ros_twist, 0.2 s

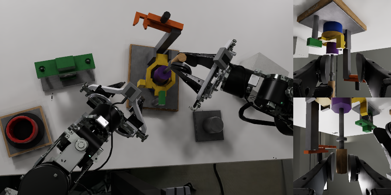R 317 -2 208, 51 75 -43, -83 56 1, 25. L 257 90 142, 62 -54 -57, 65 76 -1, 45. Camera 145 200 707, 17 -25 -95, -2 -97 25

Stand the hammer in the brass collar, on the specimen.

right_twist: {linear: {x: 0.002, y: 0.000, z: 0.003}, angular: {x: 0.00, y: 0.00, z: 0.00}}
right_gripper: {position: 0.046}
left_twist: {linear: {x: 0.000, y: 0.000, z: 0.000}, angular: {x: 0.00, y: 0.00, z: 0.00}}
left_gripper: {position: 0.045}
